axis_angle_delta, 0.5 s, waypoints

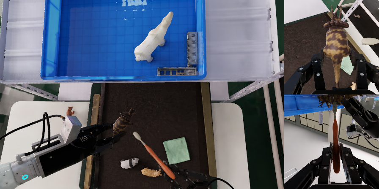R 371 -5 377, 62 78 11, -77 63 -7, 13. L 464 149 301, 45 -69 -56, -56 -71 43, 47. Camera 446 8 895, 23 11 -97, 7 -99 -10

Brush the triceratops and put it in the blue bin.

right position: -2.0 -5.0 -2.9; rotation: -0.24 0.11 -0.97 4.4; gripper: 0.0
left position: 4.7 0.6 7.4; rotation: 0.61 -0.80 0.02 5.7; gripper: 0.2
